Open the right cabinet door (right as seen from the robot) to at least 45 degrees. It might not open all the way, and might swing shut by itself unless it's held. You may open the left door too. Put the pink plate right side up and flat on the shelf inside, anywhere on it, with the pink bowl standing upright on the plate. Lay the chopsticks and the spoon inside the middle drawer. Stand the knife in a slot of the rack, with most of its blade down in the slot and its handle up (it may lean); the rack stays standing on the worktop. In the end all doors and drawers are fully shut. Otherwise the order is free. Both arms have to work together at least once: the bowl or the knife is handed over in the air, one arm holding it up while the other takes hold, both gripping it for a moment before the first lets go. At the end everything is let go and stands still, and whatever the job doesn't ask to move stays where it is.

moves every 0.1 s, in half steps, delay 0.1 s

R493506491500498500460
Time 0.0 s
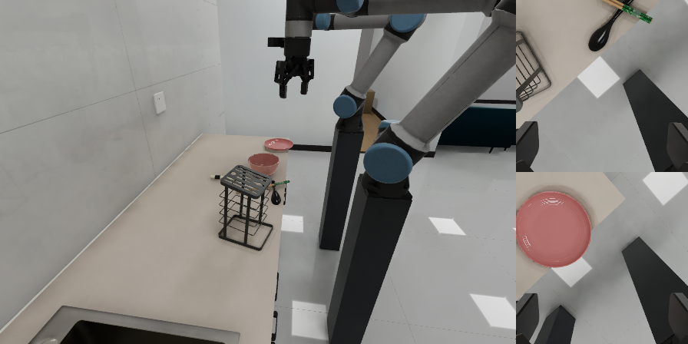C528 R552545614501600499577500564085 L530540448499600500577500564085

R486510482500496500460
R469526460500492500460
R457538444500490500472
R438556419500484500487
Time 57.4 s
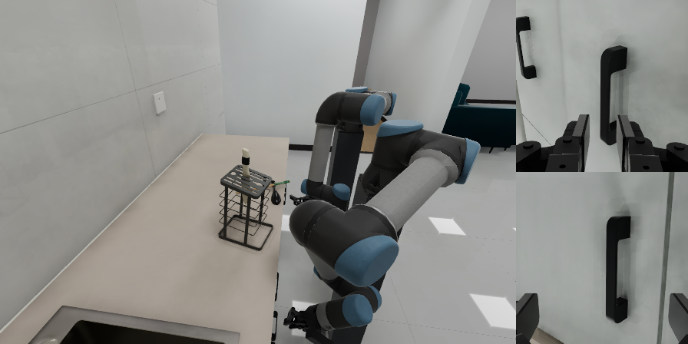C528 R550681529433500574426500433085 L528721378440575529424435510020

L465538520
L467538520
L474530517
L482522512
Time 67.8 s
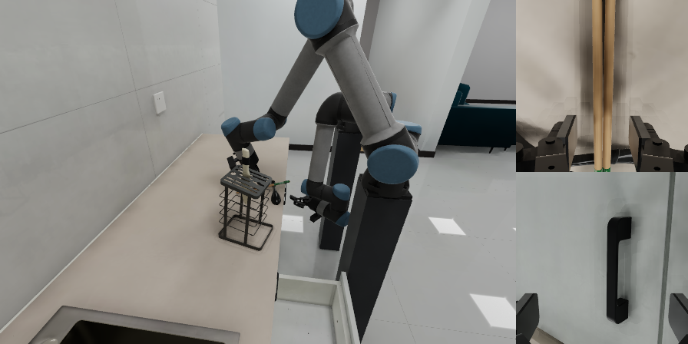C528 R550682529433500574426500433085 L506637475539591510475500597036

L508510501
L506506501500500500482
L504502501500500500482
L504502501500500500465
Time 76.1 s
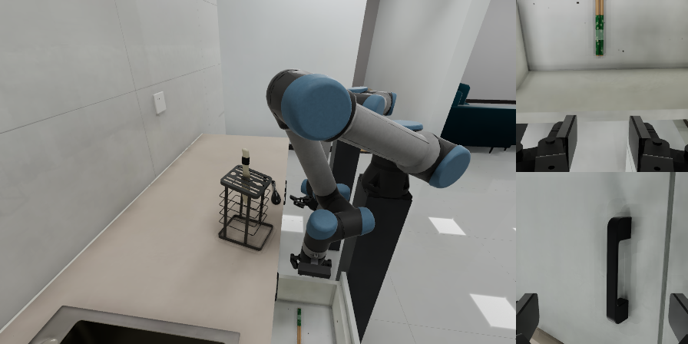C528 R550682529433500574426500433085 L545674402502597523401498514036

L507376584492496485500
L509380590492496487500
L508382592492494487500
L508386596492494487500
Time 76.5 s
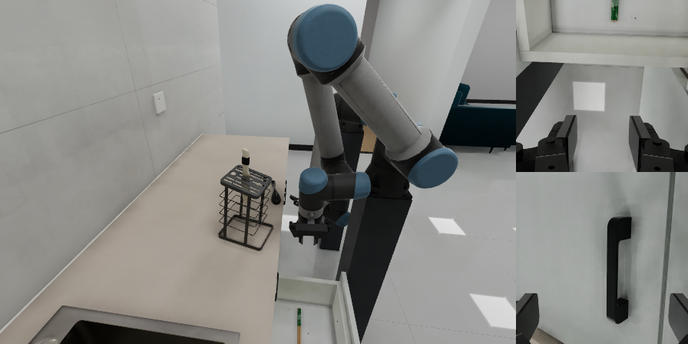C528 R550682529433500574426500433085 L546652417510598519401508511036

L505386599492494487500
L490398608493494493500
L473408614492494497500
L446436620494492503500
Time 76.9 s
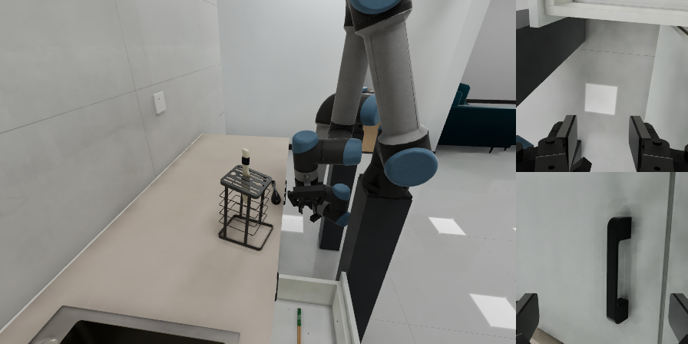C528 R550682529433500574426500433085 L545633436514598515401514507036

L430454622493490507500
L412480620496490514500
L405492615496490516500
L411502597496492514500
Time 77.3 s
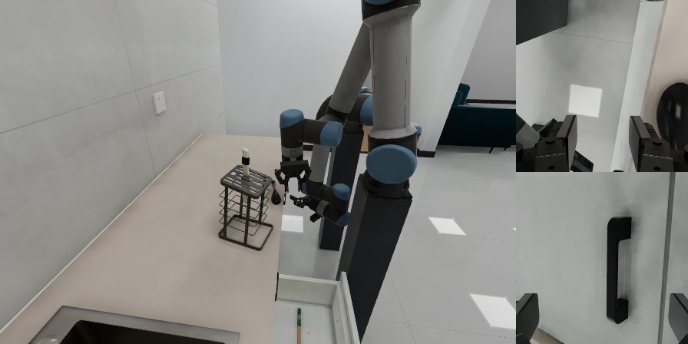C528 R550682529433500574426500433085 L529627459506599512400506500036

L425502585496492512500
L450502558497494508500
L464502542499496506500
L485502520
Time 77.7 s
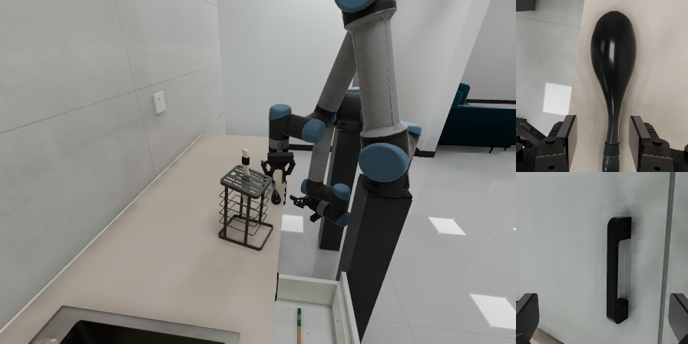C528 R550682529433500574426500433085 L520627468500599511400501496036

L495502509
L502502502
L500502502
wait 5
L500510500
L500518500
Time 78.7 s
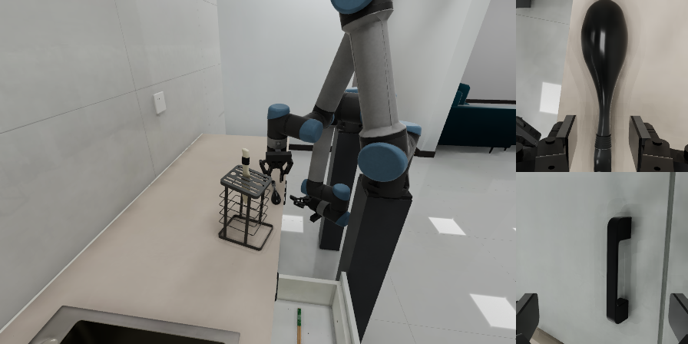C528 R550682529433500574426500433085 L519628469500599511400500496036

L498534500
L498544500
L500542500
L500530500
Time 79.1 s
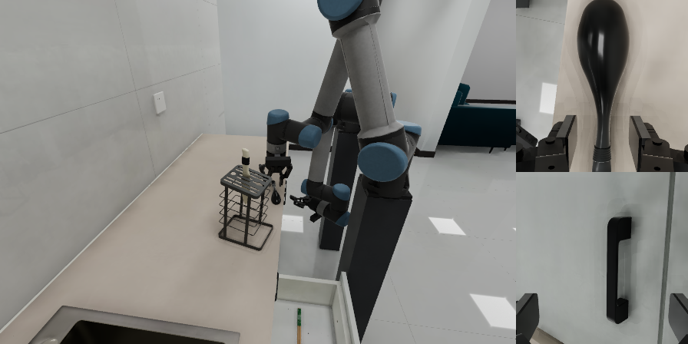C528 R550682529433500574426500433085 L519634470500599511400500496036

L500518502
L500516500
L500512502
L500510500
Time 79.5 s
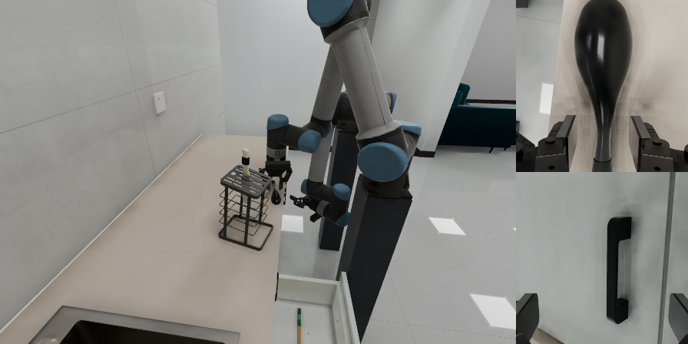C528 R550682529433500574426500433085 L519637470500599511400500496036

L500506500500500500482
L500502500500500500482
L500500500500500500466
L500500500500500500480
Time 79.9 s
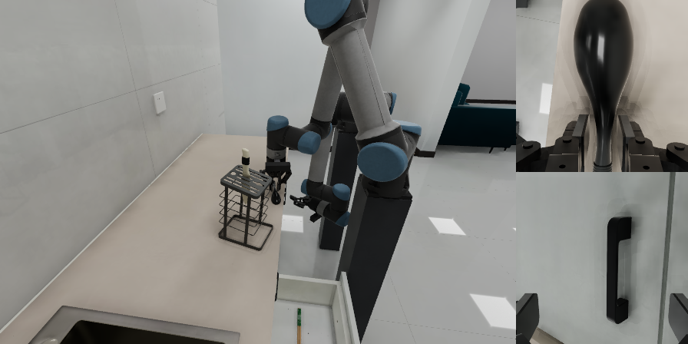C528 R550682529433500574426500433085 L519638470500599511400501496017

L500498500500500500483
L500498500500500500487
L500500500500500500487
L500500500500500502487
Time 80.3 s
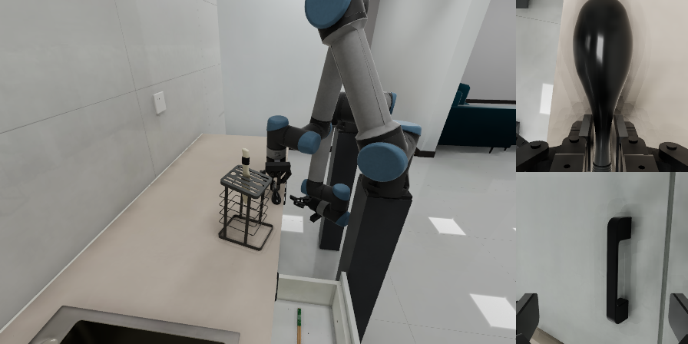C528 R550682529433500574426500433085 L519638470500599510400501496013

hold
hold
hold
hold
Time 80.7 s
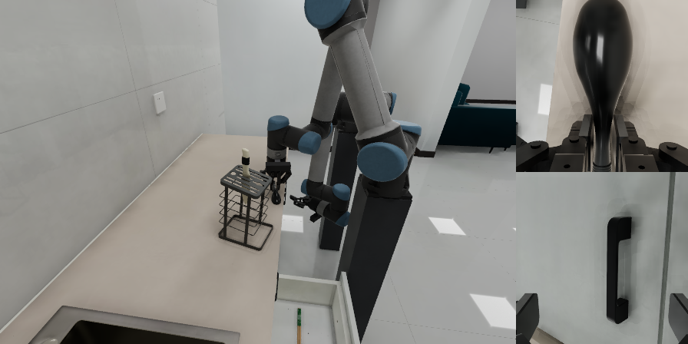C528 R550682529433500574426500433085 L519638470499599510400500496013

L500488502
L500476502
L500450500
L502432496
L516440484500504498490
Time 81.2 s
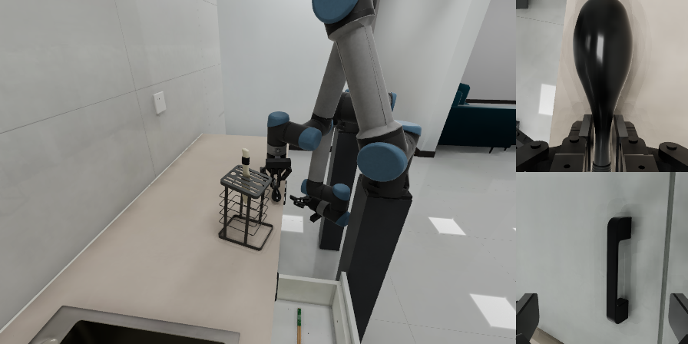C528 R550682529433500574426500433085 L519631470500599510400500496013

L528460471499506496490
L551498446497512494490
L567518430497516492490
L584542408497520490490
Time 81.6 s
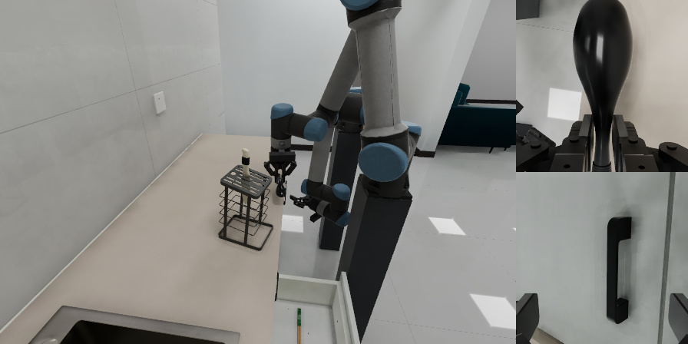C528 R550682529433500574426500433085 L527628462504600508400503503013

L587546400497520490490
L577556387497516492490
L565560383497512494490
L544568375
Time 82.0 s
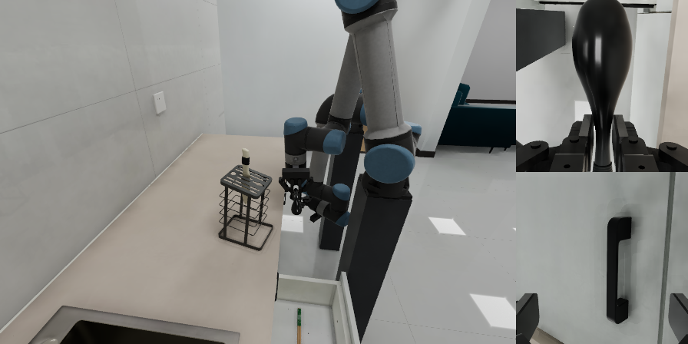C528 R550682529433500574426500433085 L541637443510599506401509513013

L530570373500500498490
L515572369500494500490
L511574370500490500490
L506576372500490500490
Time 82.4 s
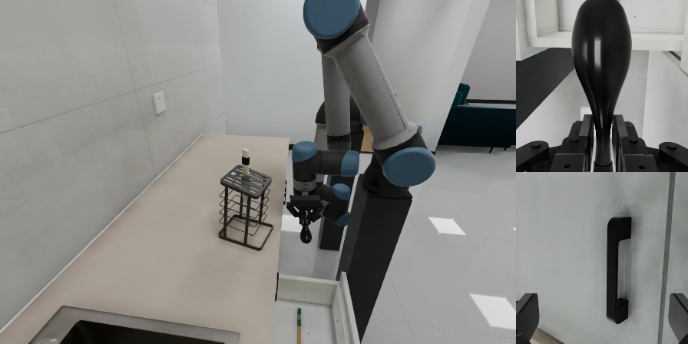C528 R550682529433500574426500433085 L545650420510599506401509511013

L506578374502492500490
L507584380502494502490
L509592384
L512604395502498502490
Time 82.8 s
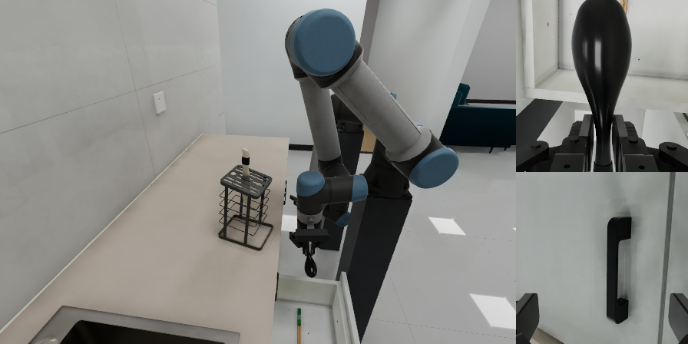C528 R550682529433500574426500433085 L546665399509599507401508507013

L511610401502498502490
L513620415503500504490
L514624421501502506490
L517632434503506506490
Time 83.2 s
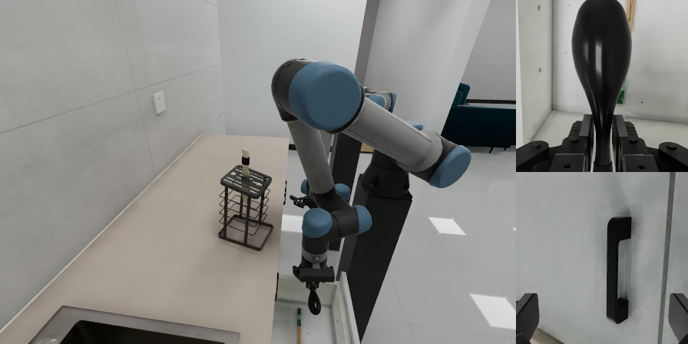C528 R550682529433500574426500433085 L547686382506599509400506508013

L518634440501506506490
L519638446503506504490
L519636448503506504490
L516640458503506504490
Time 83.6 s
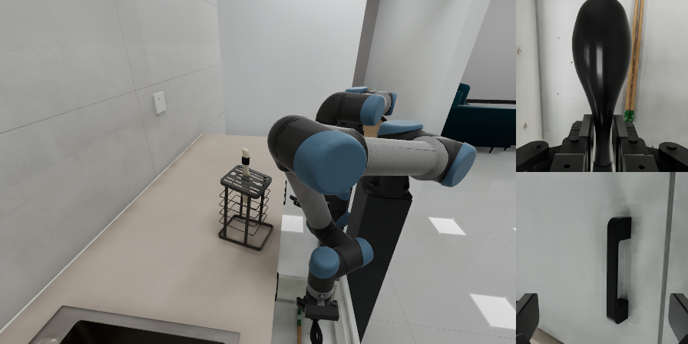C528 R550682529433500574426500433085 L550710372503599510401502511013

L512642467501504504490
L510630485
L507614493
L504582501
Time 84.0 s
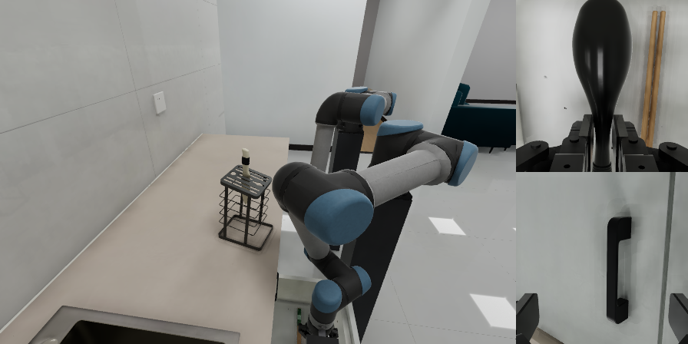C528 R550682529433500574426500433085 L551733368501599510401500513013

L504560501
L504534501
L504526501
L504518501
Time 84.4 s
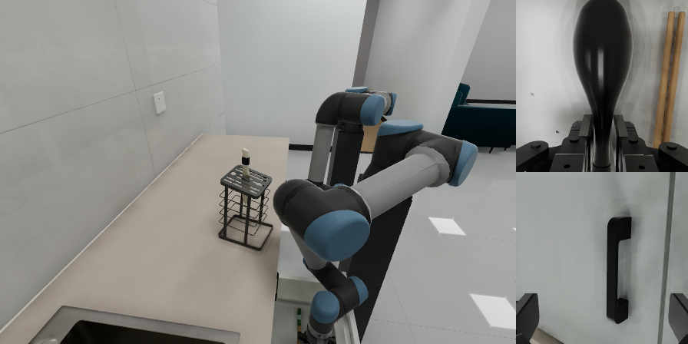C528 R550682529433500574426500433085 L551742368501599510401500513013

L504516501
L504508501
L502504500
L504500501502500500514
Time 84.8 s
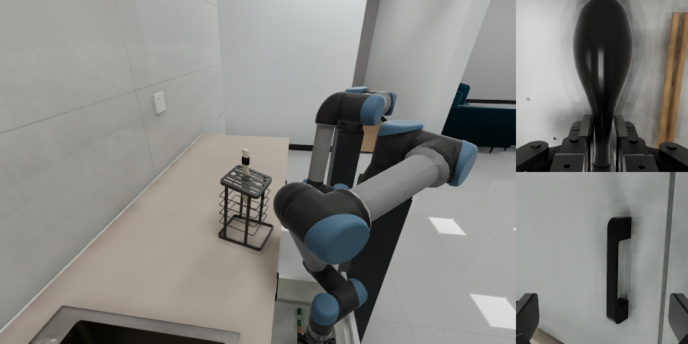C528 R550682529433500574426500433085 L551743368501599510401500513013

L502500500502500500514
L502498500500500500514
L500498500500500500506
hold
